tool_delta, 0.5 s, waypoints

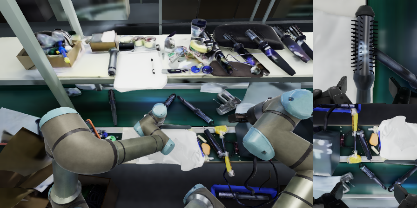R 355 570 407, 2 88 47, -100 1 3, 88. L -10 911 631, -4 93 38, 1 -38 93, 74. Camera 997, -2 74 67, 100 2 0

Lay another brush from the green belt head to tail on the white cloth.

L454523509504492511501
